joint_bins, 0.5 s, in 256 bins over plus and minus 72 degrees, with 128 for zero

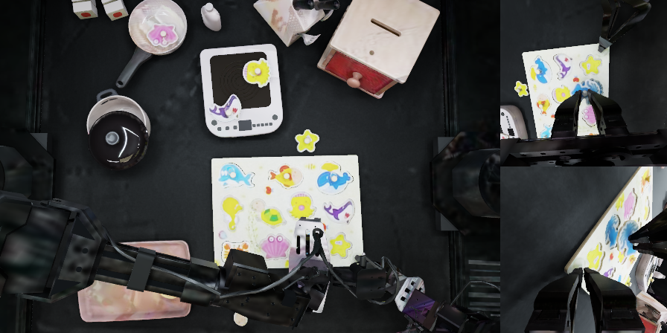R joints 66 12 50 -62 56 60, -152 -228 24, 39 63 -67, 36 57 74, 0. L joints -17 47 -33 19 59 -22, -119 -134 52, 19 -36 -91, -98 -3 -19, 10. Camera -12 3 677, 7 -2 -100, 1 -100 2

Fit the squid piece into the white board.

128 128 128 128 128 128 0 128 128 128 128 128 128 0
